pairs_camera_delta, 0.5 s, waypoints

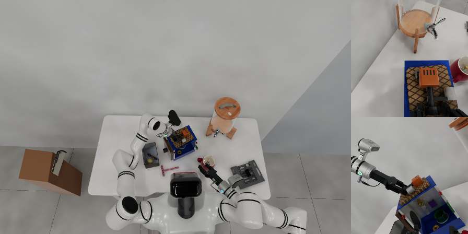R 164 286 1217, -59 -53 61, 71 2 70, 57. L 7 120 1277, 37 30 88, 44 78 -45, 41. Camera 1396, 0 -50 -87

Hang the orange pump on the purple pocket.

R: position x=+0 y=+0 z=+0 rotation rx=+0.0 ry=+0.0 rz=+0.0 | L: rotation rx=+0.2 ry=+0.1 rz=-0.6 grip=-41
